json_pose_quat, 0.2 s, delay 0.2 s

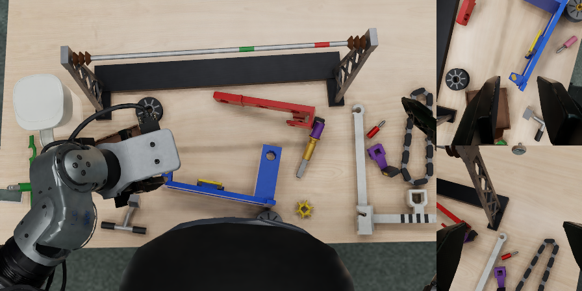R 299 -262 208, 70 36 -61, 40 -91 -8, 82. L 202 104 156, 17 -49 -86, -96 -27 -3, 32. Camera 109 20 821, 18 0 -98, 2 -100 0
{"right": {"position": [0.299, -0.262, 0.208], "rotation": [0.126, -0.883, -0.169, -0.420], "gripper": 0.082}, "left": {"position": [0.202, 0.104, 0.156], "rotation": [0.150, 0.765, -0.585, 0.223], "gripper": 0.032}}

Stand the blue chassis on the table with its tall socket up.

{"left": {"position": [0.187, 0.053, 0.125], "rotation": [0.128, 0.701, -0.686, 0.146]}}
